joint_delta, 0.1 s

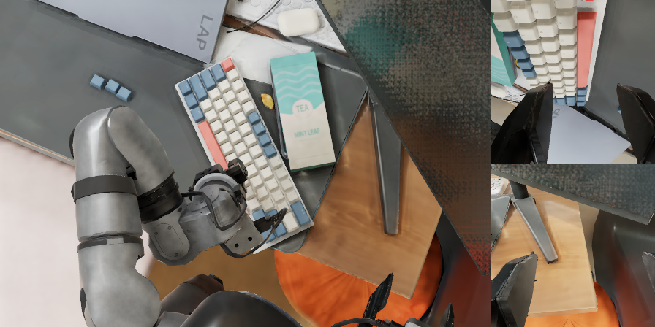R joints 28 -8 7 -47 8 24 4, 234 -141 107, 95 15 -29, 15 -99 -2, 80. L joints -87 60 -127 -54 69 92 -92, 220 176 87, 41 29 -87, -84 49 -23, 48. Camera 85 35 978, 18 13 -97, 58 -81 0

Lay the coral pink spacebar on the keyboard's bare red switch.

done
